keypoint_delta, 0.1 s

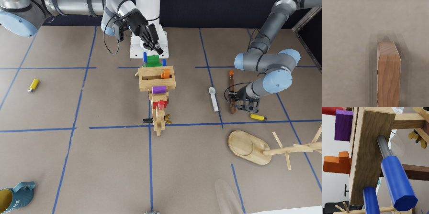R 15 402 433, 65 30 -70, -20 95 22, 0. L 460 678 371, 5 96 27, -98 0 19, 32. Camera 703, 4 91 41, 100 -5 0

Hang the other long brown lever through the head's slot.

L501506502
